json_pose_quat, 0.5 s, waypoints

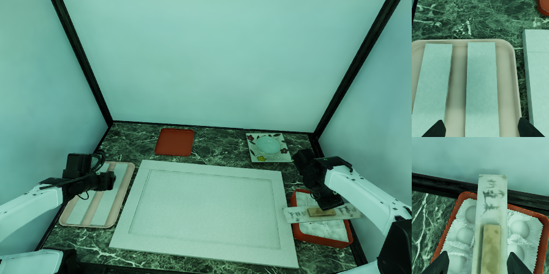R 277 -440 157, 17 -63 -75, -98 -21 -5, 57. L 318 398 99, 64 2 -77, 4 -100 0, 72. Camera -111 -31 817, 69 5 -72, 8 -100 1
{"right": {"position": [0.277, -0.440, 0.157], "rotation": [0.202, 0.721, -0.597, 0.287], "gripper": 0.057}, "left": {"position": [0.318, 0.398, 0.099], "rotation": [0.005, -0.940, -0.017, -0.340], "gripper": 0.072}}

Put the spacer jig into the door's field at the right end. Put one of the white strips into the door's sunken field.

{"right": {"position": [0.266, -0.443, 0.161], "rotation": [0.220, 0.710, -0.614, 0.266], "gripper": 0.056}, "left": {"position": [0.318, 0.398, 0.098], "rotation": [0.005, -0.940, -0.016, -0.341]}}
